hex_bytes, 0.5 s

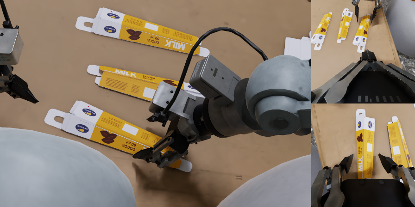R 134 823 416, -48 86 17, 33 0 95, 72. L -51 760 433, 66 75 -8, -12 0 -99, 0. Camera 844, 16 85 50, 98 -18 0

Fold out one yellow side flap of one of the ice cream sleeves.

7CA8008678007FD80037F800800800800800800FFF
